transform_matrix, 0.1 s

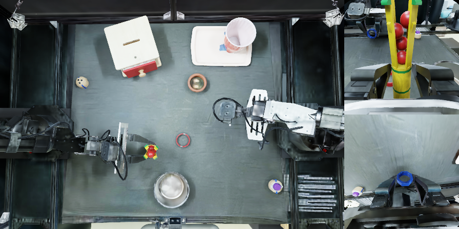R 52 -263 68, 0 -7 -100, 99 -13 1, 41. L -52 68 133, -10 -98 -17, -100 10 0, 29. Camera 3 -6 849, 8 1 -100, 0 -100 -1
right matrix: 0.128 0.992 -0.001 0.052 0.989 -0.127 -0.074 -0.263 -0.074 0.009 -0.997 0.068; gripper: 0.041
left matrix: -0.016 -0.995 -0.097 -0.052 -0.172 0.098 -0.980 0.068 0.985 0.001 -0.173 0.133; gripper: 0.029

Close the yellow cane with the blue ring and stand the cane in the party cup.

right matrix: 0.114 0.993 0.012 0.042 0.990 -0.114 0.082 -0.232 0.083 0.002 -0.997 0.087; gripper: 0.000
left matrix: -0.015 -0.995 -0.097 -0.052 -0.173 0.099 -0.980 0.068 0.985 0.002 -0.173 0.133; gripper: 0.000
